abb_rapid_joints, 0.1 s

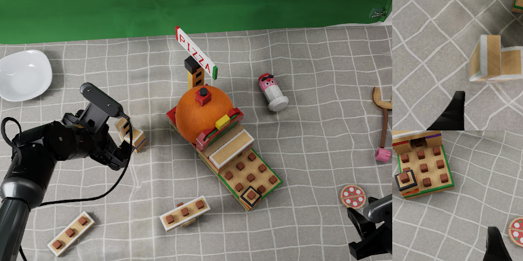R joints -8 48 -32 32 40 -45, 242 -250 171, 66 25 -71, 35 -94 0, 35. L joints -8 104 -76 -24 43 49, 427 177 106, 36 -34 -87, -67 -74 1, 74. Camera 94 41 929, 38 -3 -92, -7 -100 0
T_ROB_R: MoveAbsJ [-7.6,48.4,-31.9,31.8,40.0,-44.7], vmax, fine, tool0;
T_ROB_R: g_MoveTo 35.4;
T_ROB_L: MoveAbsJ [-8.3,103.5,-76.3,-24.4,43.4,48.8], vmax, fine, tool0;
T_ROB_L: g_MoveTo 73.7;

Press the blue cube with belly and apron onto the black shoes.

T_ROB_R: g_MoveTo 34.8;
T_ROB_L: MoveAbsJ [-8.7,104.6,-76.2,-24.8,42.0,49.0], vmax, fine, tool0;
T_ROB_L: g_MoveTo 73.3;
